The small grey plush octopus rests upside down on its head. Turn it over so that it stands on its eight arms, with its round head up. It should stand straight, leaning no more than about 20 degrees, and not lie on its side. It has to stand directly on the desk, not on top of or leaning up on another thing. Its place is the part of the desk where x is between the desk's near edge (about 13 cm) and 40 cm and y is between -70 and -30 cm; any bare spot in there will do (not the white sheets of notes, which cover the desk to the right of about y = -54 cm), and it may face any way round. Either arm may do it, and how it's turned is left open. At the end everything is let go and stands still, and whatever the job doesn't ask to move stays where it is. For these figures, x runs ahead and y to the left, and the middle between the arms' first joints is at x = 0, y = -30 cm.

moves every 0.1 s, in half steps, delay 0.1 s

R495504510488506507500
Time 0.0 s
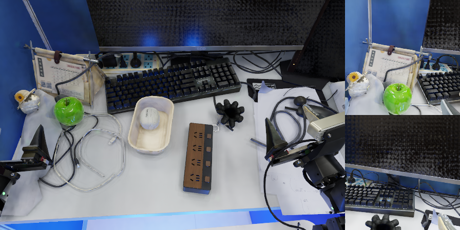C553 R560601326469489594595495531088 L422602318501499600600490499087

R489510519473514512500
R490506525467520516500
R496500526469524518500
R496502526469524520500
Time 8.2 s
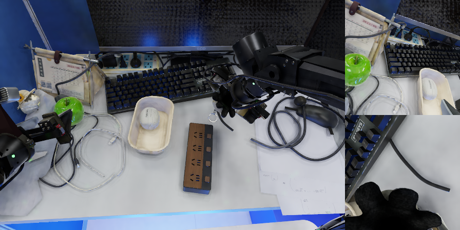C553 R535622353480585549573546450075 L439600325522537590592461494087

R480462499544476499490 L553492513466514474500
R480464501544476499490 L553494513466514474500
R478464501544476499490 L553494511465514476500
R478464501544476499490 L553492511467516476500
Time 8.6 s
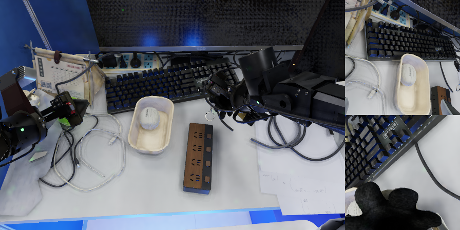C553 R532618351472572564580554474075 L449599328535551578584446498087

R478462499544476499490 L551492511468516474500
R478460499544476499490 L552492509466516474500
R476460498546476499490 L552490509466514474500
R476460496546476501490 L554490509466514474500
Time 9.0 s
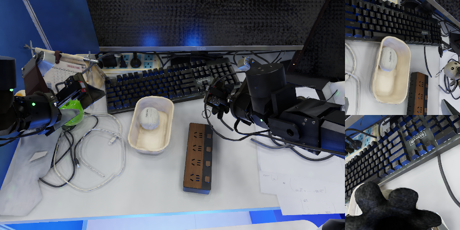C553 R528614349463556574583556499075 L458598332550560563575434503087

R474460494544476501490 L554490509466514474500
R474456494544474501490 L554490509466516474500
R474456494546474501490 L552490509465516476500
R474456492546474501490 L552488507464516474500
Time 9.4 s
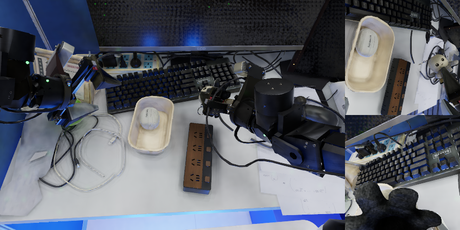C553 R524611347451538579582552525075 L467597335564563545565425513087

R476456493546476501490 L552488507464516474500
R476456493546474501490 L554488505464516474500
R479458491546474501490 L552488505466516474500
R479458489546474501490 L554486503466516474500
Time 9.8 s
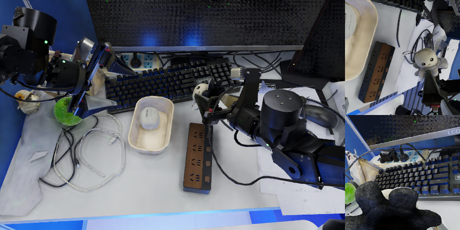C553 R520607345439520577576543549075 L476596339576560526555420525087

R477458487546474501490 L554484505464516474500
R477458487546474501490 L554482505464516474500
R487466491532484502490 L532488498475510482500
R489468491528486502490 L530486496477510483500
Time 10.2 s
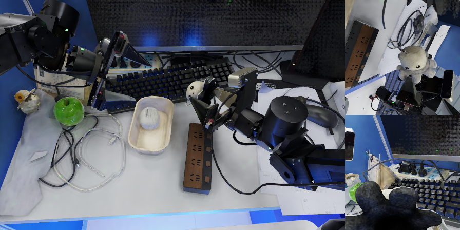C553 R516603343428503569567528569075 L485594342585552508546419537087

R489472491528486502490 L532484500477510483500
R487474489528484500490 L534486500477512483500
R493476492522490501490 L520490495485508487500
R494478494518492501490 L516486493487506489500
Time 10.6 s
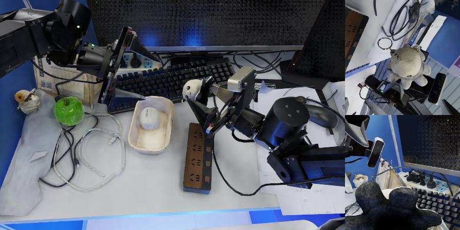C553 R514600341422495562561518577075 L489594343589545498541421545087

R496480496516492501490 L518486495487506489500
R494480496518492501490 L520488497487508489500
R494480496518492503490 L520490495485508489500
R494478496518492503490 L518488495487506487500
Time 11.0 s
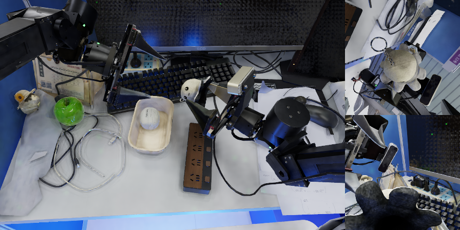C553 R513599340419491558557512581075 L492593344591541494539422549087

R494476496518492503490 L518488495487506487500
R496478498514494501490 L514486497491506489500
R500484498510498501490 L508488495494504494500
R500486500506500502490 L504488492496504496500
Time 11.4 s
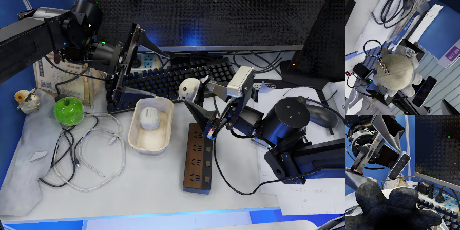C553 R512598340417487554553507584075 L494593345593537490536423552087

R500488500 L502490492
R502488500 L503490490
R502488500 L503492490
R500492500 L502494494
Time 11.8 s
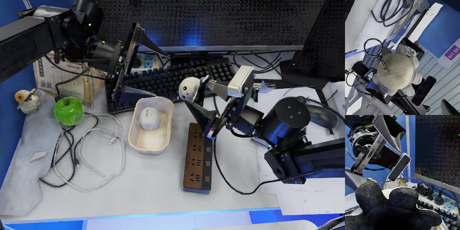C553 R512597339417486553553506585075 L495592344593536489536423553087

R500494500 L502496496
R500494500 L500496498
hold
hold
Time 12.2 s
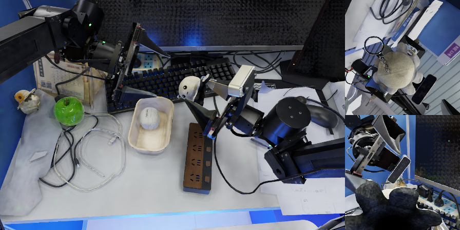C553 R512596339417485553553505585075 L495592344593535488536423553087

hold
hold
L524510494
L547518489
L543516491
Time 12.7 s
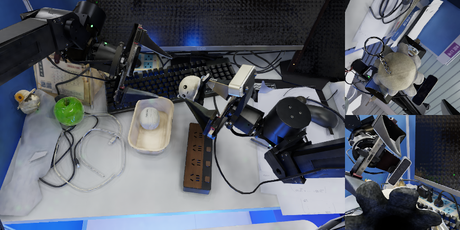C553 R512596340417485553553505585075 L497593343593534487536423553087

L534512500
L530512504502494502500
L532514500
L522508499
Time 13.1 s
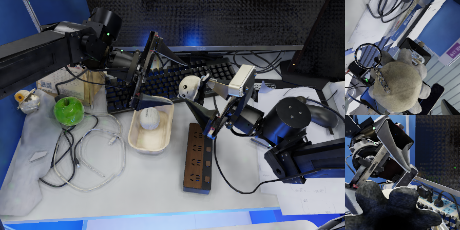C553 R512596339417485553553505585075 L505596341593534486536423553087

L516504505
L514504505
L516508503
L514510503
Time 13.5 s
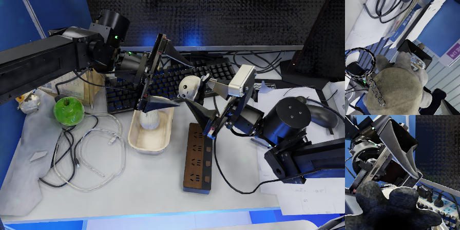C553 R512596339417485553553505585075 L508596341593534487535423553087

L514510503
L516512503
L514512505
L508510506500496502460
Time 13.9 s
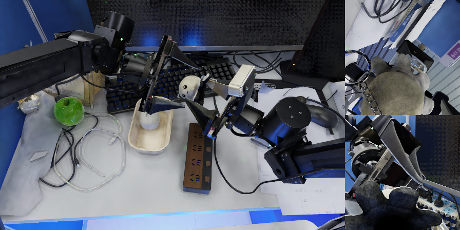C553 R512596339417485553553505585075 L511597340593534487535423553087

L502510506500496504460
L500508506500496504460
L500508506500498502460
L500508506502498502460
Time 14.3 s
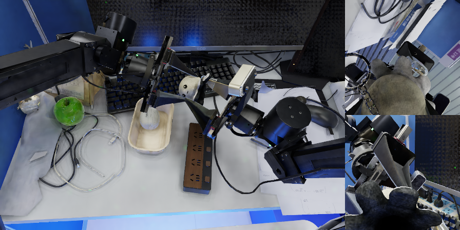C553 R512596340417485554553505584075 L511597340593534487535423553053

L500506506502498502460
L500506504502498502460
L500504504
L500504504
L500504504
L500504504
L500504504
L500504504
L500502504
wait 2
R500498500500500500514
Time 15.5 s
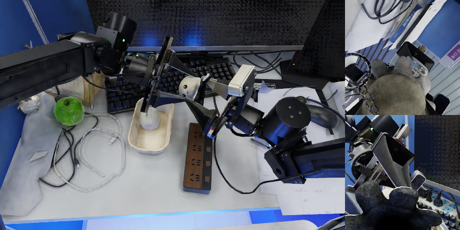C553 R512596340417485554554505584075 L511597340593534487535423553052

R500498500500500500514
R500498500500500500512
R500496500 L498498496
R500496500 L498498494
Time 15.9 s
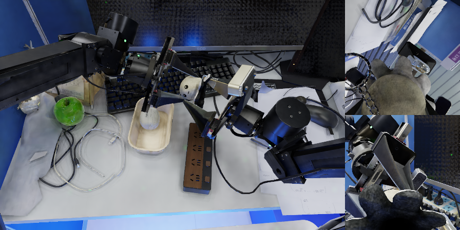C553 R512597340417486554554506584087 L512598341593535489536422552052

R500496498 L498498496
R500496500 L498498496
R523502485 L486494495500504500490
R546508473 L474492496506506500490
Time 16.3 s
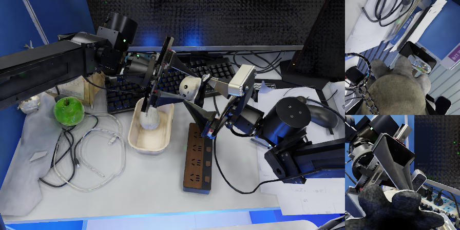C553 R513596339417485554554506584087 L511598341593535488536423552052

R564512470498504498500 L480492493516514499490
R568516478494510498500 L495492486524520498490
R573516489490518495500 L513498477530528496490
R576518497486522495500 L524504471532530496490
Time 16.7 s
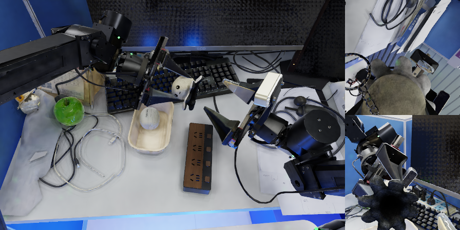C553 R524595334419482556557502582087 L508599341591539487541420543052

R554520503486516495500 L521500477524524496490
R554522507484518495500 L521500479524522498490
R567520510484524495500 L523502481528524498490
R560518510486522495500 L523502481526522498490
